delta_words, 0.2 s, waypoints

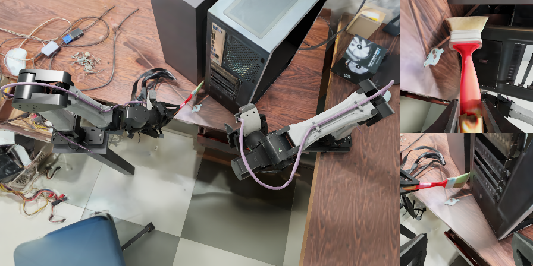R 115 757 281, -38 51 77, 90 0 44, 74. L -94 886 376, 80 37 48, 30 -93 22, 19. Camera 979, -1 95 30, 100 1 0

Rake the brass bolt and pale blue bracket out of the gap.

R right 0 tipaway 0 open 1 L left 25 up 3 near 13 tipnear 1 ccw 2 close 19
